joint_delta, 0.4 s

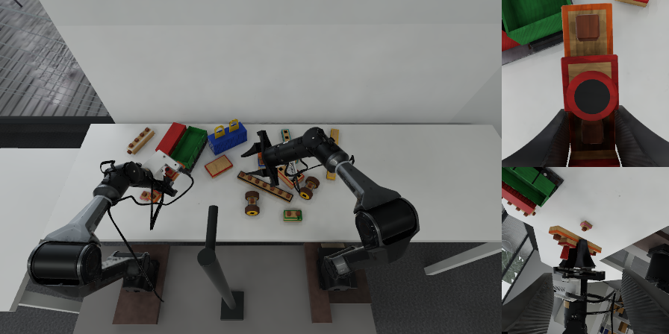R joints 21 85 -62 56 57 58, 262 -35 229, 10 79 -61, -87 -23 -44, 51. L joints -1 70 -39 -20 39 46, 268 247 114, 42 -19 -89, -56 -82 -9, 31. Camera -175 -37 889, 54 0 -84, 0 -100 0

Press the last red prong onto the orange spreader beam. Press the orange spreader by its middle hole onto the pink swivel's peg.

R500500500500500500501 L596553486525558483469
